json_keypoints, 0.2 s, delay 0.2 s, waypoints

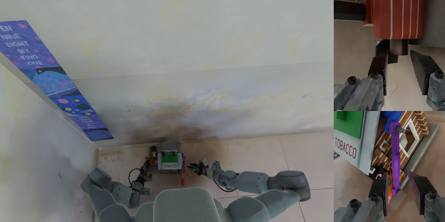R 311 -124 129, 42 66 -62, 53 -74 -42, 27. L 371 160 37, 82 -29 -49, -50 2 -86, 27. Camera 64 36 1572, 41 -3 -91, -8 -100 -1
{"right": {"points": [260.4, -203.6, 203.7, 298.5, -107.2, 138.9, 323.4, -141.6, 119.3]}, "left": {"points": [272.3, 195.6, 95.3, 359.3, 160.9, 16.6, 383.0, 159.8, 57.6]}}

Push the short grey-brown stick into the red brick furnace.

{"right": {"points": [260.5, -203.7, 203.5, 298.6, -107.3, 138.7, 323.5, -141.6, 119.2]}, "left": {"points": [272.2, 204.2, 94.3, 359.5, 169.7, 16.0, 382.8, 168.4, 56.3]}}
